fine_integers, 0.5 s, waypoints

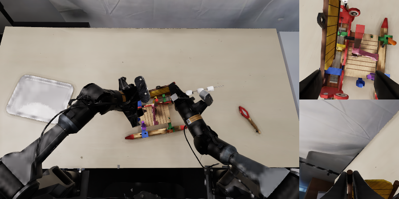R 310 -96 233, 90 41 -14, 8 -47 -88, 6. L 255 21 226, 25 -46 -85, -95 -30 -12, 59. Camera 7 2 933, 34 -2 -94, 0 -100 2
31041,-9647,23265,-17658,6068,-11706,641,25538,2084,22635,22539,-17003,7327,5948

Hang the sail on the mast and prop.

29648,-8660,22830,-17444,5321,-12106,0,25540,2090,22636,22541,-17008,7321,5992
